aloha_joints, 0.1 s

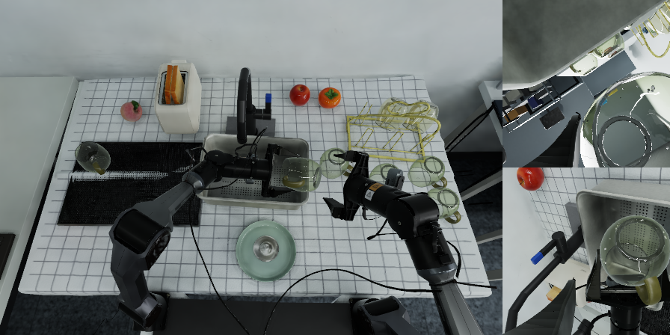R joints 15 64 -68 13 55 107, 284 -176 293, 58 37 -72, -81 17 -57, 99. L joints -29 112 -78 -89 52 -31, 346 -89 188, 7 -95 -32, 84 -12 53, 88. Camera 9 -1 937, 42 3 -91, 3 -100 -2
[-0.498, 1.953, -1.359, -1.552, 0.908, -0.542, 0.88, 0.259, 1.114, -1.180, 0.227, 0.967, 1.868, 0.99]

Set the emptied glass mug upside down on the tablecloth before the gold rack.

[-0.505, 1.938, -1.370, -1.580, 0.948, -0.545, 0.47, 0.283, 1.116, -1.161, 0.212, 0.989, 1.869, 1.00]
